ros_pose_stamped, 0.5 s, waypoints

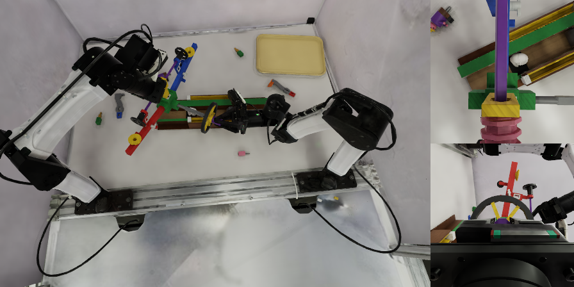R 197 -26 184, 2 100 0, 1 0 100, 21. L 274 147 269, 37 -21 -91, -49 -87 0, 18. Camera -145 5 885, 36 -2 -93, -9 -100 -2
right_pose: {position: {x: 0.1971, y: -0.0263, z: 0.1843}, orientation: {x: 0.008, y: 0.708, z: 0.706, w: 0.003}}
right_gripper: {position: 0.0207}
left_pose: {position: {x: 0.2735, y: 0.1466, z: 0.2690}, orientation: {x: 0.945, y: -0.247, z: 0.208, w: 0.056}}
left_gripper: {position: 0.0175}

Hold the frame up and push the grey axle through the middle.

right_pose: {position: {x: 0.2024, y: -0.0187, z: 0.1834}, orientation: {x: 0.012, y: 0.707, z: 0.707, w: 0.000}}
right_gripper: {position: 0.0000}
left_pose: {position: {x: 0.2674, y: 0.1419, z: 0.2679}, orientation: {x: 0.943, y: -0.252, z: 0.203, w: 0.071}}
left_gripper: {position: 0.0000}
